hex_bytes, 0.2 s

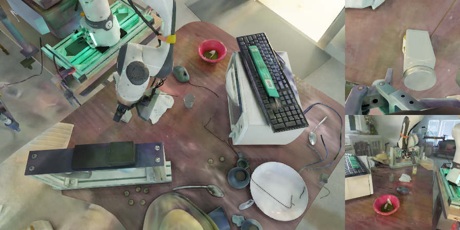R -221 867 469, -33 93 15, -35 2 -94, 88. Camera 965, -1 89 45, 100 1 0

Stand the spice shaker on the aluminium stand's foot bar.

8537FF8A58026B9803000
